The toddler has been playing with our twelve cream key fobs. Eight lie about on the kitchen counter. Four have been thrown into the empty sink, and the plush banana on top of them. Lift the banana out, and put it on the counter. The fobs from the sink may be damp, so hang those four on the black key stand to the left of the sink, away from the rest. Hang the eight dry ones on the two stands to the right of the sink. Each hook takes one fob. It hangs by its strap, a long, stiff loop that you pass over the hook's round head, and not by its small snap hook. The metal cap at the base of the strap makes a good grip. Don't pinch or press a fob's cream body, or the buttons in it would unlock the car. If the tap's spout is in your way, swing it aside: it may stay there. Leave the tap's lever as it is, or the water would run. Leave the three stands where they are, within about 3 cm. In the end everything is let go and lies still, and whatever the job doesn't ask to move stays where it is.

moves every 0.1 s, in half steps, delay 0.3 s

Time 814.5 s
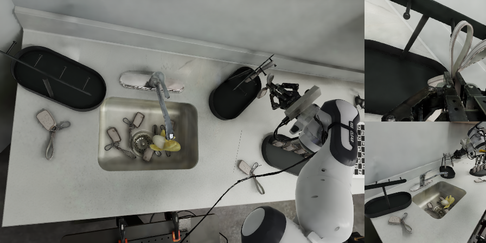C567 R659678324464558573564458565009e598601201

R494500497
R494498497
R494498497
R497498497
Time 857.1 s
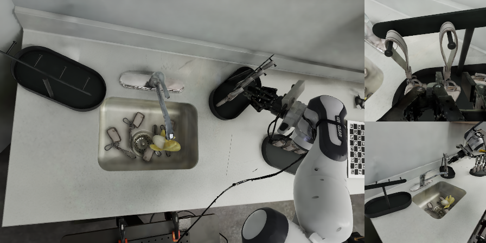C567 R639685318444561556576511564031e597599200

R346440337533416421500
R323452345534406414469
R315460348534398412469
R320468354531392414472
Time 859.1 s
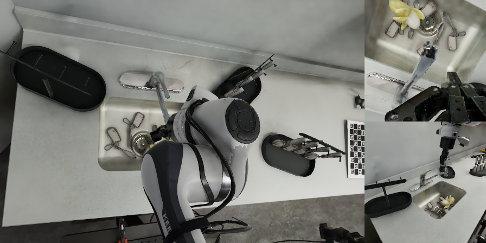C567 R542662271493599507411497454000e552554155

R562534498494476491500
R584512492497480491500
R598502486499482493500
R609500489499484493500
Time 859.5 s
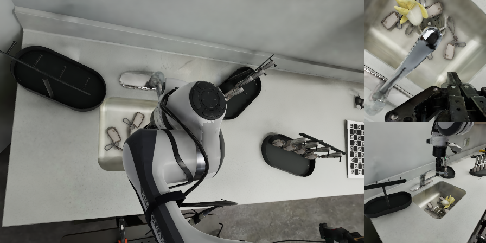C567 R540672275497600501422498438000e553557165

R613500491499484493500
R616500499499486493500
R614502506497486494500
R611504518497486494500
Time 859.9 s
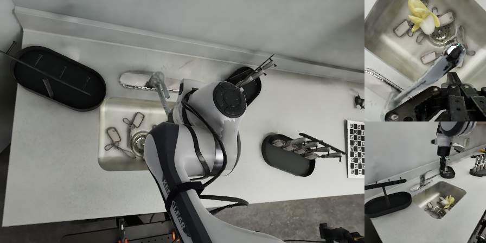C567 R553673276497600501423498436000e555557167

R608508523496484496500
R603510534494484494500
R598512541493484496500
R592510550493486496500
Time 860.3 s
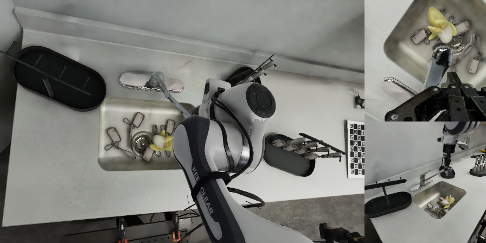C567 R569672279498600503423500437000e558558168

R589510558493486496500
R581510564492486497500
R574510568492484497500
R560508565492484497500
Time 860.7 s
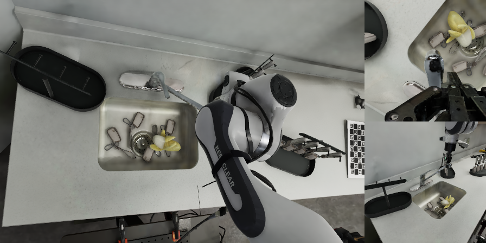C567 R583672287498600504423501436000e562561176

R550508560492486497500
R537508545493486496500
R529508530493486496500
R521506513493486496500
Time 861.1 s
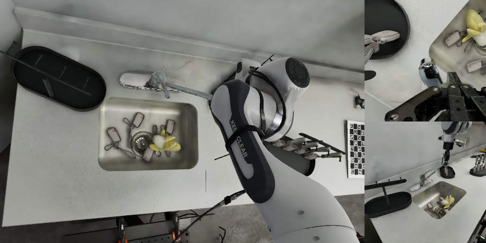C567 R593672297498600503423501436000e566567185

R516502499493486496500
R511500492493486496500
R510500487493486496500
R510500487493486496500
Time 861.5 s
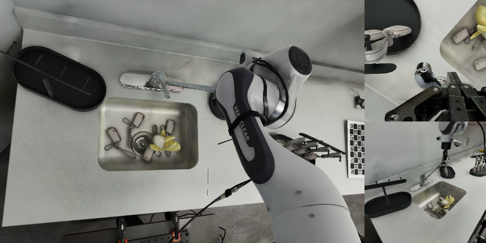C567 R596673303498600503423500436000e568571191

R510500487493486496500
R506500489494490497500
R503500492497494500500
R499500496
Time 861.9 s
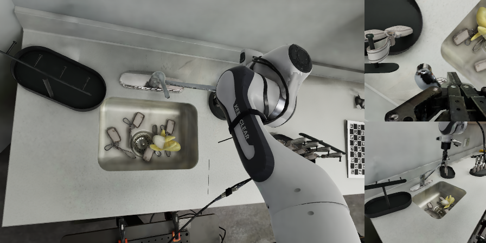C567 R597673303499600502424500434000e568572191

hold
hold
hold
hold
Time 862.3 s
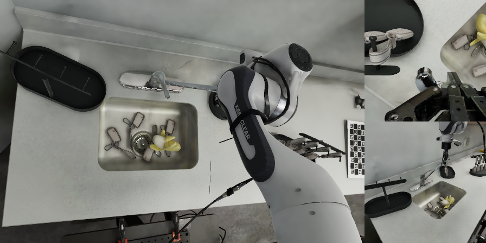C567 R598673302500600500427500432000e568572191

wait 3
R495494489
R488488479
R470490443500492500500
R455492407500486500500
R447534379501472499540
R447572365503462497540
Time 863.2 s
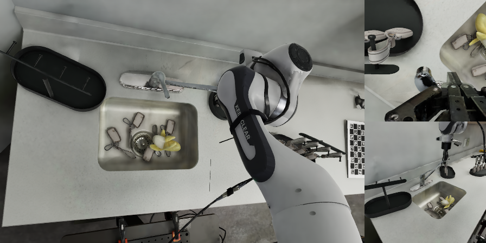C567 R597673302499600500427499431000e568571190

R454612363506452497540
R459636365506446497540
R464644373507444499540
R467646382507444499540
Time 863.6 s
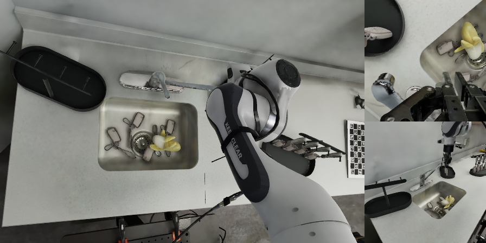C567 R590679290499600497438497422017e566567184

R475644402507450499540
R480646422507454499539
R490636449507466499529
R495626469506478500520
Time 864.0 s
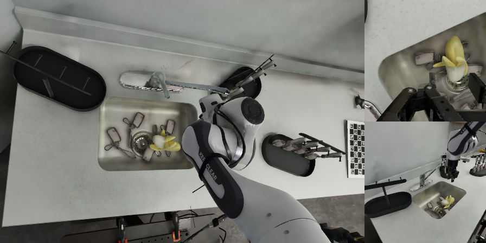C567 R584701273499600497462497407054e566566183

R502594484506488500511
R504568493506494500500
R506538500506498497500
R507516504506498497500
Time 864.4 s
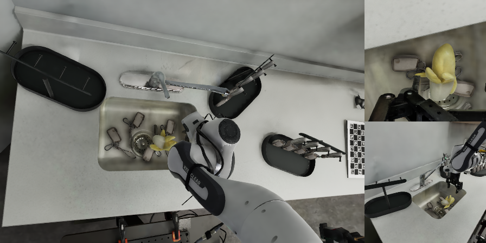C567 R581721265499600497479497402087e568570189

R508504506506500497500
R510500504506500497500
R508500503506500497500
R508502500
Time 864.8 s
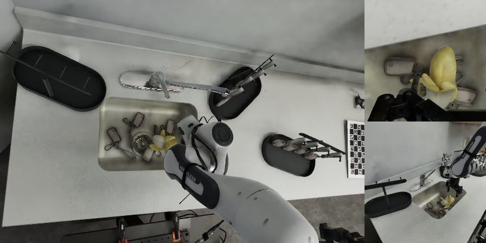C567 R581728264499600497481497402088e570574193

R507502499
R506504494
R502504493
R499502493
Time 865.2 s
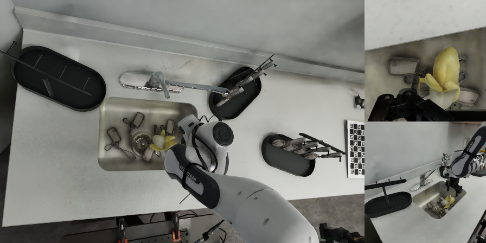C567 R582727266500600499481499402088e570574193

R496500496
R497498497
R497496500
hold
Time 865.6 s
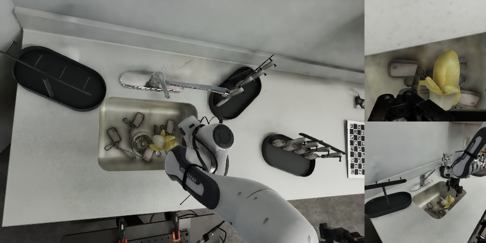C567 R582728265500600500481500402088e570574193

R500496500
R501496499
R501496499
R500496500
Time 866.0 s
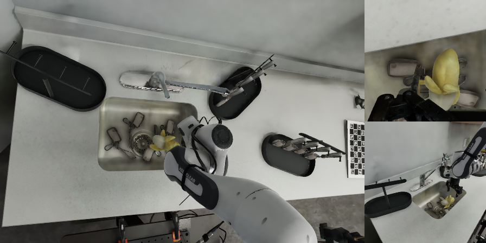C567 R582728265500600500481500402088e570574193

R500496500
R500496500
R500502500501504501500
R497506500500508503500
R497516500503524506500
R496524499505540511500
R494534497508556517500
R494542497508568523500
R492556500507564521500
R490568504507556519500
R486574508504538513500
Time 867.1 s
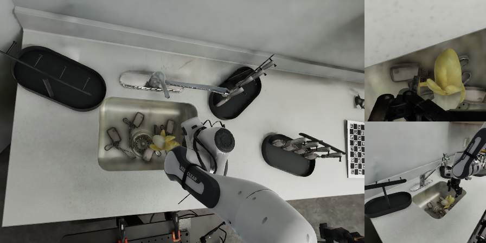C567 R582730265497600503464502407088e571575194

R483576511501524510500
R483564514501514507500
R487552521501510507500
R491536522501508507500
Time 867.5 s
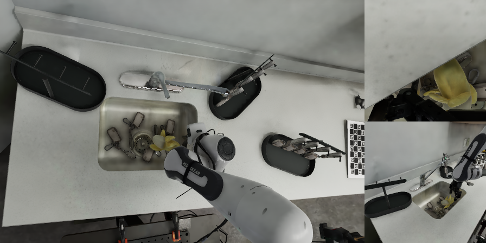C567 R582737263492599507443501418088e575579196

R493524521501508507500
R494518520503508506500
R494514517503508506500
R493514515501508504500
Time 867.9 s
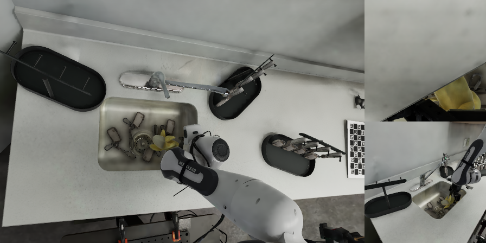C567 R581742263491599507441501419088e576583200

R494516514500508506500
R496514513501506504500
R498512510
R500508506
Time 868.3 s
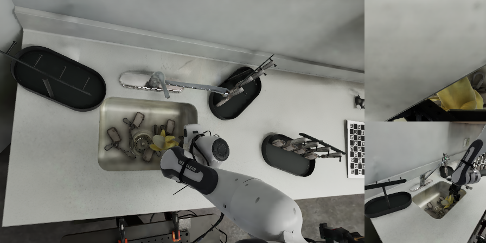C567 R581743264491599508440501420088e577583200

hold
hold
R499496499
R499496499
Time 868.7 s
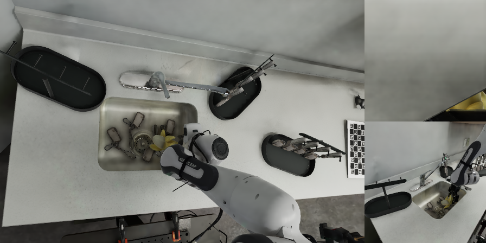C567 R580745265489599509438500422088e578585201

R500496497
R500496497
R500496497
R500496497
R500496497
R500496497
R500496497500498500460
R500496497500498500460
R500496497500498500460
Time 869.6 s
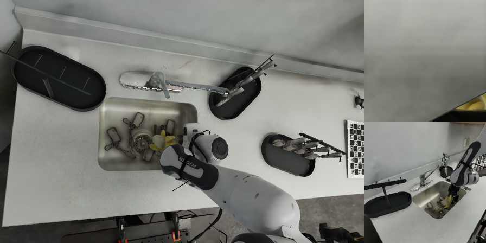C567 R580745266489599509438500422088e578586201

R500494497500498500460
R500492497500498500460
R501492496500500500460
R500492494499500501460
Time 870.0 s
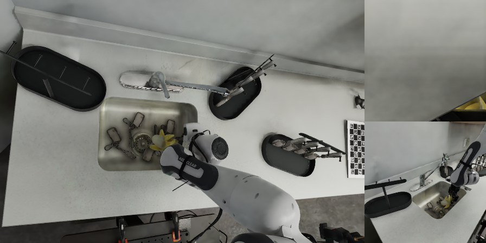C567 R580745266489599509438500422061e578586201

R499492493497500500460
R499484493497500500460
R499476493497500500460
R497450491497500500460
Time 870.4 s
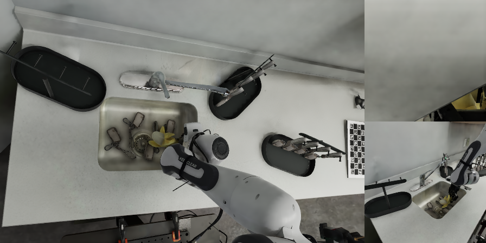C567 R580744266489599509438501421045e578585201

R497426489
R495380486
R495342483494500503490
R498312480494518503490
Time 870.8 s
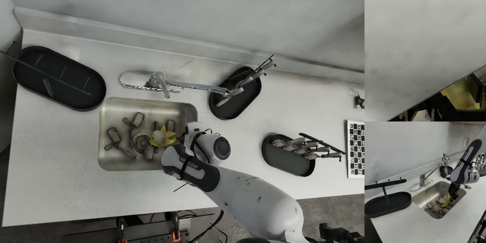C567 R581741267490599511439502421045e577582199

R502298476491536503490
R516298468490572501490
R528304462489600500490
R572350453489624500490
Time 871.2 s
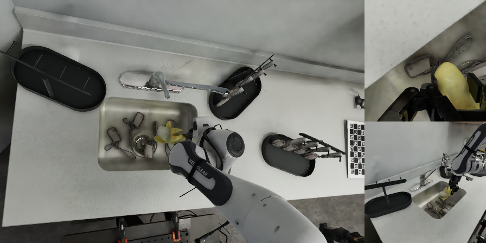C567 R581720269490599511437502422045e572571188

R608392445489636500490
R645454440490640498490
R667496442492642500490
R654560449494634500490
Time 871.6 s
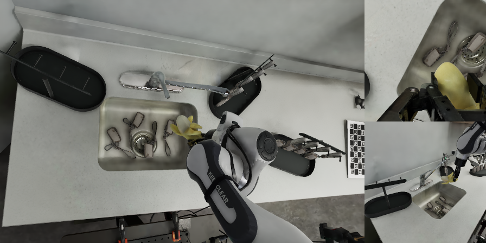C567 R587692268494599513408499461045e564559170

R635604461497626500490
R587624480497594497490
R548630495497562497490
R521604505497534497490
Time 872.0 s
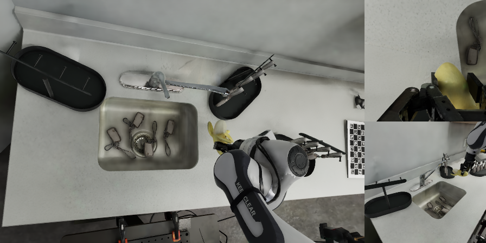C567 R610689260502599513405498530044e566558165

R511576509497518497490
R510546510497510497490
R511528512497506497490
R513520510497506497490
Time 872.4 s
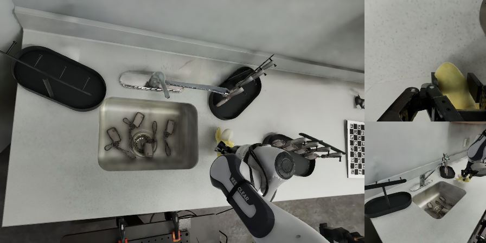C567 R617705256505599512419497559044e572562174

R513518510
R511518509
R511518509
R511518509
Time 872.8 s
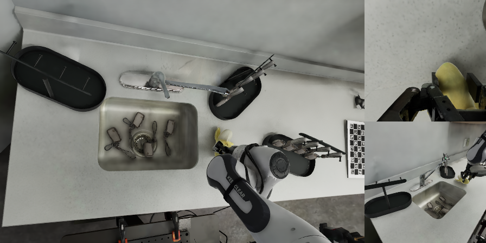C567 R617708257506599512420497560043e573564177

R511518509
R511518509
R508516506
R504512501
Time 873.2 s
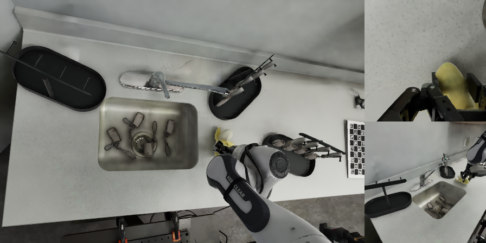C567 R618708257506599512421498561043e573564177

R503506500
hold
hold
R499500496
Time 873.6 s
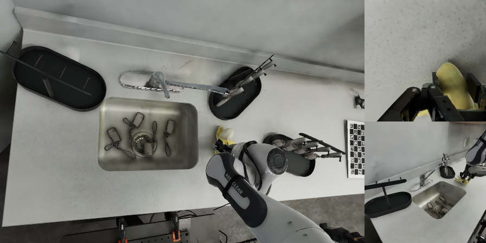C567 R619710258507599511421499562042e574565179

R499498496
R499498496
R499498496
R499498496
R499498496
R499498496
R497498497
R497498497500498500540
R497498497500498500540
R497498497500498500540
R499498499500498500538
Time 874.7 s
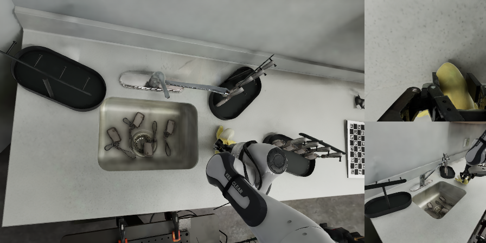C567 R619710258507599511422499562041e574566180

R500496500500498500529
R501496501500500500520
R501496501500500500511
R501496501
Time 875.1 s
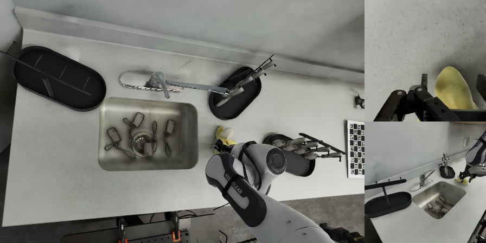C567 R619711258507599510421499562073e574566180

R501496501
R501496501
R501496501
R501496501
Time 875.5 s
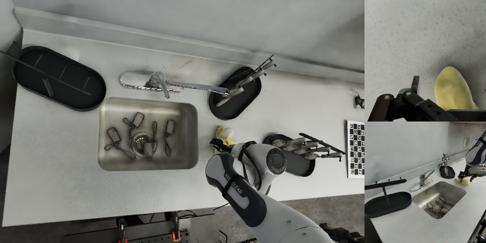C567 R619711258507599510421499562088e574566180

R501496501
R501496501
R501496501
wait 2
R497482497
R496468496
R490426493
R485392490
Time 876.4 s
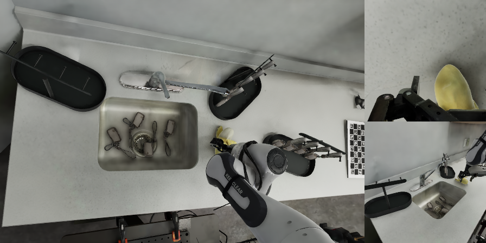C567 R619710258507599510421499562088e573565179

R455364496500494500500
R424350501503490500500
R377380513504484499460
R341414517504478499460
